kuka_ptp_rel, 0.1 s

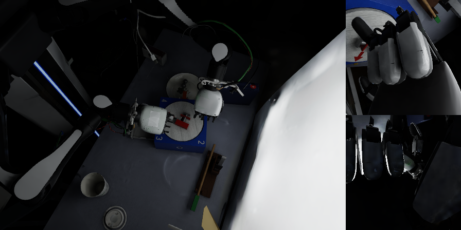R joints -19 -82 38 -93 -68 62, 353 77 150, -5 84 -54, -100 -5 1, 69, tips 41 119 73, 46 24 80, 26 77 10, 41 75 -2, 54 74 -18. L joints 3 -75 103 132 -69 -29, 499 198 146, -47 20 -86, 17 -93 -32, 23, tips 40 -95 74, 40 -45 77, 23 -72 14, 36 -75 1, 53 -72 -12. Camera 560 -223 948, -18 37 -91, 90 44 0

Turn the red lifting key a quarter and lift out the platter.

R: PTP_REL {A1 0.04, A2 -0.85, A3 0.37, A4 0.18, A5 -0.92, A6 0.11}
R: GRIP(65.8)
L: PTP_REL {A1 -0.21, A2 -0.55, A3 0.75, A4 0.37, A5 -0.90, A6 0.12}
L: GRIP(19.4)
